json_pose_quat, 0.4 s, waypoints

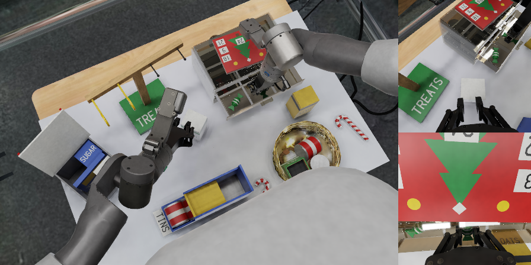R 395 -283 56, 5 -1 -100, 1 -100 1, 16. L 374 -49 147, 45 -54 -71, -72 -69 7, 20. Camera 123 31 1012, 24 -12 -96, -44 -90 0
{"right": {"position": [0.395, -0.283, 0.056], "rotation": [0.004, 1.000, 0.003, 0.026], "gripper": 0.016}, "left": {"position": [0.374, -0.049, 0.147], "rotation": [0.179, 0.856, -0.352, 0.334], "gripper": 0.020}}

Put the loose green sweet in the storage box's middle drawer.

{"right": {"position": [0.396, -0.282, 0.056], "gripper": 0.000}, "left": {"position": [0.370, -0.062, 0.145], "rotation": [0.167, 0.830, -0.406, 0.345], "gripper": 0.019}}
